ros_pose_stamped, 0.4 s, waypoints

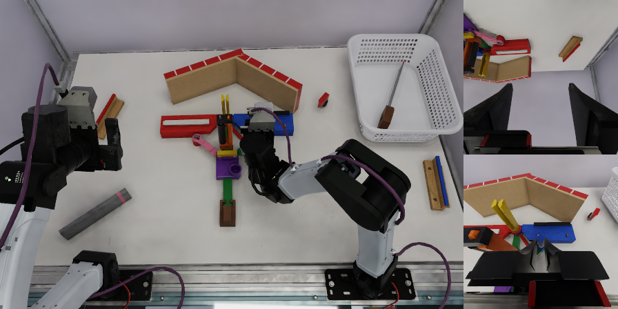R 389 -54 86, 98 0 -18, 0 -100 0, 15. L 227 284 252, 76 -7 -64, 9 100 0, 83. Camera -177 -14 929, 50 3 -87, 0 -100 -3
right_pose: {position: {x: 0.3889, y: -0.0541, z: 0.0856}, orientation: {x: 0.767, y: 0.002, z: 0.641, w: 0.001}}
right_gripper: {position: 0.0152}
left_pose: {position: {x: 0.2272, y: 0.2843, z: 0.2524}, orientation: {x: 0.039, y: 0.905, z: -0.019, w: 0.423}}
left_gripper: {position: 0.0832}

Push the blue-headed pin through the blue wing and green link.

right_pose: {position: {x: 0.3897, y: -0.0545, z: 0.0778}, orientation: {x: 0.764, y: 0.003, z: 0.645, w: 0.002}}
right_gripper: {position: 0.0000}
left_pose: {position: {x: 0.2272, y: 0.2843, z: 0.2525}, orientation: {x: 0.039, y: 0.905, z: -0.019, w: 0.424}}
left_gripper: {position: 0.0838}
